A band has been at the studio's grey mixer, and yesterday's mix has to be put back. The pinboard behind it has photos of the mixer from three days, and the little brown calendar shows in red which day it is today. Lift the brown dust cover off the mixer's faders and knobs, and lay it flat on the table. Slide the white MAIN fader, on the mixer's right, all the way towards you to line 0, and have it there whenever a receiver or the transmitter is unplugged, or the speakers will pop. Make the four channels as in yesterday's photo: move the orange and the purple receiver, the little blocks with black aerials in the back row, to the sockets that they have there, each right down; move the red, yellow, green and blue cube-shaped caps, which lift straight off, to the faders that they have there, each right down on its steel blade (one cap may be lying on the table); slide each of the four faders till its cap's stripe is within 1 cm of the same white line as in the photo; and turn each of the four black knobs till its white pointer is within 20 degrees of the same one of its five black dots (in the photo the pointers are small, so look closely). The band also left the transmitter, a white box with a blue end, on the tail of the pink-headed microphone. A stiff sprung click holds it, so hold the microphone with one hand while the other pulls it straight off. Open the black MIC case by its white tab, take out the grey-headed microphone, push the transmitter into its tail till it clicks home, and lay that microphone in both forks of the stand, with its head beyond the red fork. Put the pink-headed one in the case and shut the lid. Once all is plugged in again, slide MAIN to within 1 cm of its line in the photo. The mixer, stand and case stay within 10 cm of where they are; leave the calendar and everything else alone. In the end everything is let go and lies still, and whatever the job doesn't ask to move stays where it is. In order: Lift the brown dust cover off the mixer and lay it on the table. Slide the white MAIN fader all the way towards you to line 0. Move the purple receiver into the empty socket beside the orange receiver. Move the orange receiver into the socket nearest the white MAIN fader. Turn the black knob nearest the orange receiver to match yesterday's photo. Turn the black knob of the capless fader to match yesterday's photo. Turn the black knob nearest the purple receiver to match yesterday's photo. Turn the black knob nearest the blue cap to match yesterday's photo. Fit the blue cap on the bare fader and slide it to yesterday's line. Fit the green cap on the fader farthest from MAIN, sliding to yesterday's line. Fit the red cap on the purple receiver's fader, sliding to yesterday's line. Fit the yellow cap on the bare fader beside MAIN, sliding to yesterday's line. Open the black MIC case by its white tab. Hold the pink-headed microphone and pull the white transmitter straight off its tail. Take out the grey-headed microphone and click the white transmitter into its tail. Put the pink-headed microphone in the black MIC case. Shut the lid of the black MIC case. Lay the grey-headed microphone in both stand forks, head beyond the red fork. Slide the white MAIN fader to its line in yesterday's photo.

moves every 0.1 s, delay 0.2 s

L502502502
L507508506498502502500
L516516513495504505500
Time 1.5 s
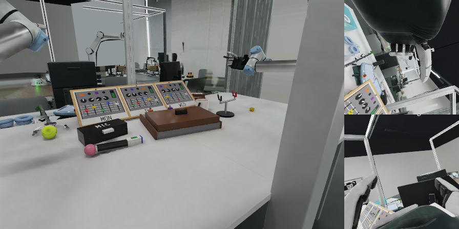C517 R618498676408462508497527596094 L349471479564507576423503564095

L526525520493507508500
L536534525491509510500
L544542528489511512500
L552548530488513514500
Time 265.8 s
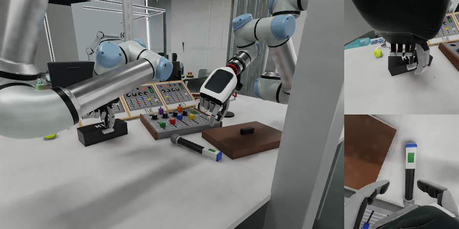C517 R544559422487598511435500424048 L429576445512598487433518572041

L499495500
L499489499
L499488500
L499487500
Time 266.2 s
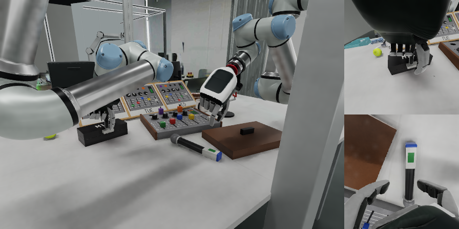C517 R544559422487598511435500424048 L429575445512598487433518572041

L499486500
L500488500
L500488500
L499486500
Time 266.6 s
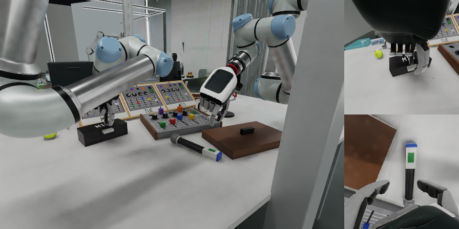C517 R544559422487598511435500424048 L429570445512598487433518572041

L499487500
L499494500
hold
hold
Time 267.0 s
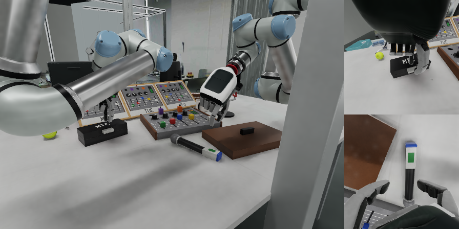C517 R544559422487598511435500424048 L429567445512598487433518572041

hold
R493504499
R476517501498500498500
R456534507495500496500
R442546519494499494500
R442550531494499493500
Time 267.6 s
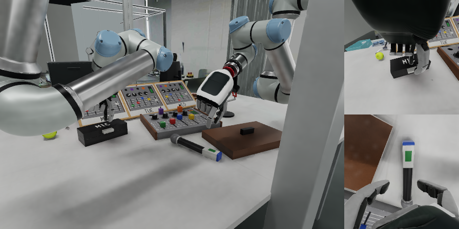C517 R534568424490599508435499424048 L429567445512598487433518572041

R451544538495499494500
R470530531497500496500
R487513516
R497502503
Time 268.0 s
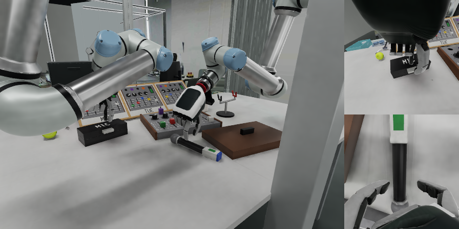C517 R519582435497600503435500424048 L429567445512598487433518572041

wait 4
R500505500
R500510500
R501515501
R502517501
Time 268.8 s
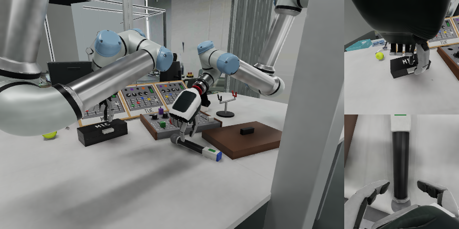C517 R518584435497600502435500424048 L429567445512598487433518572041

R502512500
R502511500
R502511500
R502510500
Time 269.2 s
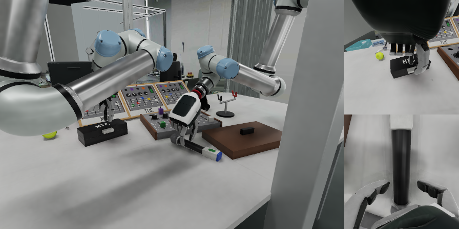C517 R518587436497600502435500424048 L429567445512598487433518572041

R501508500
R501508500
R501507500
R502504499
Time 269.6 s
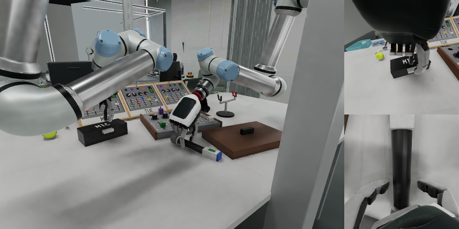C517 R518590436497600502435500424048 L429567445512598487433518572041

R502502499500500499460
R502502499500500499460
R501501500500500500473
R501501500500500500475
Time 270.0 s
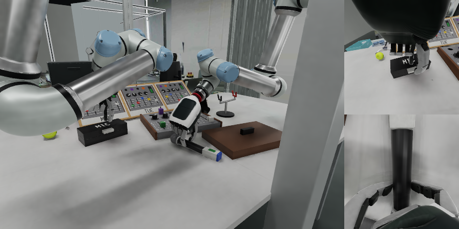C517 R518591436497600502435500424029 L429567445512598487433518572041

R501501500500500500475
R501501500500500500475
R501496500
R501490500
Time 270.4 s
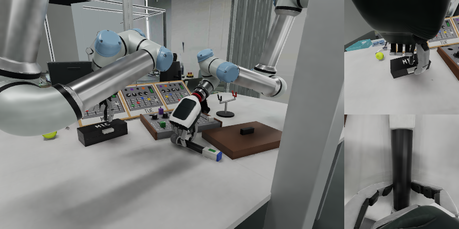C517 R518591436497600502435500424029 L429567445512598487433518572041

R500485500
R498483499
R498483500
R498482500
